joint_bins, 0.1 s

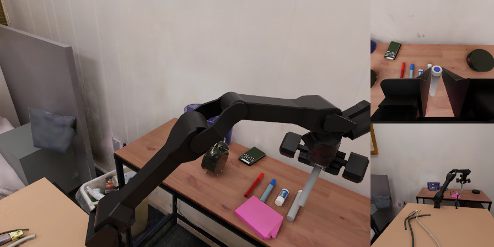R joints -43 132 123 -53 -23 -37, 455 -325 164, 59 0 -81, 0 -100 0, 20. Camera -196 -361 604, 69 51 -51, 60 -80 2

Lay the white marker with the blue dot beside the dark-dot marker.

127 135 133 129 129 126 51
